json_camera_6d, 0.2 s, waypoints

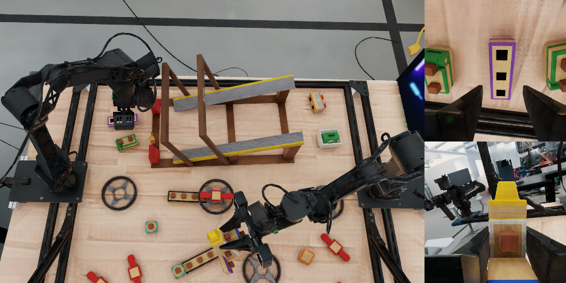R 23 229 810, -94 31 -14, -33 -73 60, 31. L -278 -90 1077, -25 39 89, 13 92 -37, 41. Camera 1029, 1 -40 -92
{"right": {"position": [0.023, 0.229, 0.810], "rotation": [-0.084, -0.607, -0.790, -0.334, -0.730, 0.596], "gripper": 0.031}, "left": {"position": [-0.278, -0.090, 1.077], "rotation": [0.961, -0.023, 0.277, 0.129, 0.920, -0.370], "gripper": 0.041}}

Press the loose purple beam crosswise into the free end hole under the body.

{"right": {"position": [0.023, 0.228, 0.811], "rotation": [-0.121, -0.599, -0.791, -0.333, -0.726, 0.601], "gripper": 0.013}, "left": {"position": [-0.279, -0.089, 1.083], "rotation": [0.959, -0.016, 0.284, 0.129, 0.914, -0.384], "gripper": 0.042}}
